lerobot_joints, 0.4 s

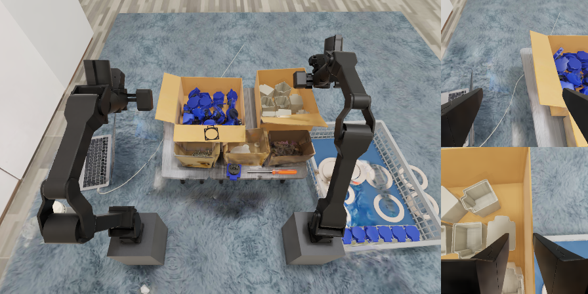R joints -5 124 118 -54 -4 -6, 538 -350 151, 51 2 -86, 2 -100 -1, 25. L joints -1 69 74 -44 0 1, 350 306 277, 77 -1 -64, -2 -100 -1, 86. Camera -197 15 822, 55 0 -84, 0 -100 0
{"right_j1.pos": -5.4, "right_j2.pos": 124.1, "right_j3.pos": 118.4, "right_j4.pos": -53.6, "right_j5.pos": -3.6, "right_j6.pos": -5.6, "right_grip.pos": 29, "left_j1.pos": -0.6, "left_j2.pos": 69.4, "left_j3.pos": 73.9, "left_j4.pos": -44.5, "left_j5.pos": 0.3, "left_j6.pos": 0.7, "left_grip.pos": 100}

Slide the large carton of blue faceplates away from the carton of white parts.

{"right_j1.pos": -2.4, "right_j2.pos": 120.7, "right_j3.pos": 114.4, "right_j4.pos": -52.7, "right_j5.pos": -2.2, "right_j6.pos": -2.7, "right_grip.pos": 31, "left_j1.pos": -0.6, "left_j2.pos": 69.4, "left_j3.pos": 73.9, "left_j4.pos": -44.5, "left_j5.pos": 0.3, "left_j6.pos": 0.7, "left_grip.pos": 100}
